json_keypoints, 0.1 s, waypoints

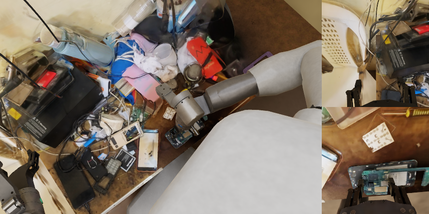R 213 -166 30, -1 0 -100, -25 -97 1, 48. L 463 224 235, 79 -11 -60, -15 -99 -1, 72. Camera 133 38 940, 20 -23 -95, -76 -65 0
{"right": {"points": [214.1, -165.1, 149.9, 221.8, -132.5, 29.7, 204.6, -198.7, 30.1]}, "left": {"points": [368.1, 237.3, 307.8, 456.1, 178.1, 235.1, 469.5, 269.5, 235.6]}}

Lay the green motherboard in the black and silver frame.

{"right": {"points": [216.9, -155.7, 150.1, 223.2, -126.4, 30.0, 208.3, -185.7, 30.3]}}
